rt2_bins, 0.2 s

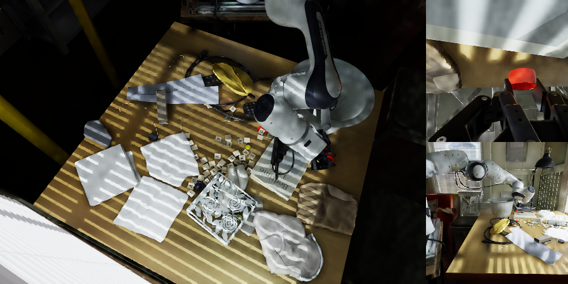R 808 211 39, 14 72 -68, -96 25 7, 29. Camera 1143 -170 834, -45 1 -89, 1 100 0

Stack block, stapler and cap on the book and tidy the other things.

0 128 129 124 129 128 128 254
